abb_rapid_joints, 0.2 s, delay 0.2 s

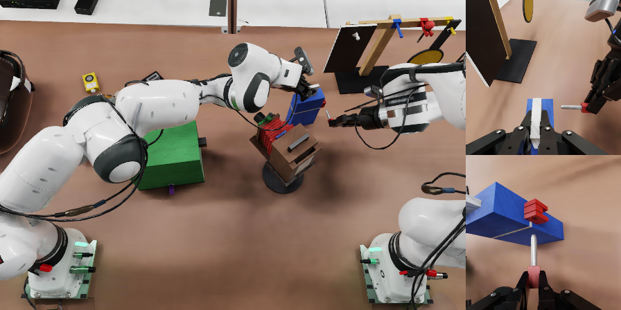R joints -24 -4 34 -155 88 144 -76, 428 -361 127, 27 62 -74, 23 -79 -57, 15. L joints -55 56 -4 -61 -33 161 46, 507 -267 214, 20 -72 -67, -96 -27 0, 11. Camera -151 -7 1105, 42 0 -91, 2 -100 1
T_ROB_R: MoveAbsJ [-23.9,-4.3,34.2,-154.8,88.1,144.0,-75.7], vmax, fine, tool0;
T_ROB_R: g_MoveTo 14.8;
T_ROB_L: MoveAbsJ [-55.1,56.2,-4.3,-61.5,-32.5,161.0,46.2], vmax, fine, tool0;
T_ROB_L: g_MoveTo 10.9;

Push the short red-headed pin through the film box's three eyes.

T_ROB_R: MoveAbsJ [-23.7,-3.4,34.3,-153.9,87.8,144.8,-74.8], vmax, fine, tool0;
T_ROB_R: g_MoveTo 0.0;
T_ROB_L: MoveAbsJ [-55.0,57.2,-4.2,-62.3,-32.4,160.3,46.3], vmax, fine, tool0;
T_ROB_L: g_MoveTo 0.0;
